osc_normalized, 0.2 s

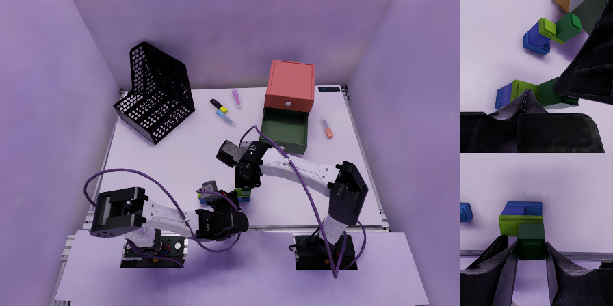R 187 -31 117, 32 1 -95, 1 -100 0, 31. L 169 14 92, 95 -16 -25, 3 -79 61, 0. Camera -185 8 952, 52 2 -86, 0 -100 -2

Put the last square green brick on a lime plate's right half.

[0.000, 0.000, -0.016, 0.000, 0.000, 0.000, 0.60, 0.000, 0.000, 0.000, 0.000, 0.000, 0.000, 1.00]
